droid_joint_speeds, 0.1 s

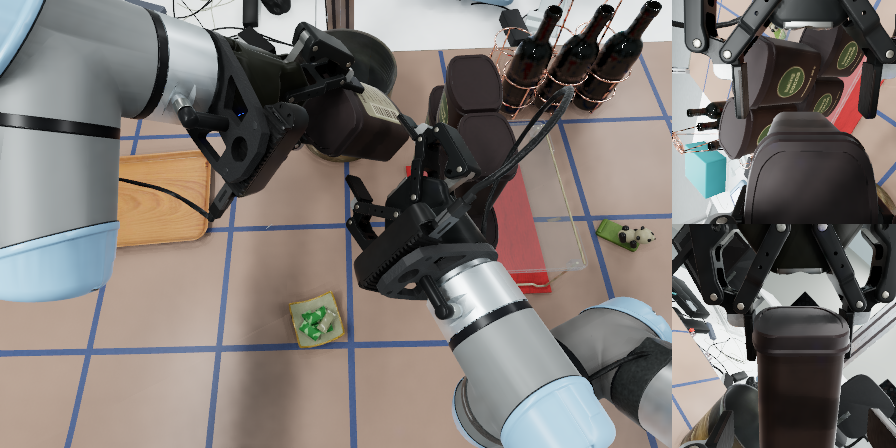R joints 114 -92 135 -217 -92 -47, 458 -33 409, 91 39 -12, 36 -61 71, 88. L joints -100 -82 -103 -51 57 130, 491 9 430, 36 -62 -70, -35 60 -72, 71. Camera 183 1 804, 42 3 -91, -1 -100 -4

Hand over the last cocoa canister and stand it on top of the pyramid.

[0.00, 0.00, 0.00, 0.00, 0.00, 0.00, 0.00, -0.09, 0.09, -0.07, 0.03, 0.05, -0.09, 0.64]
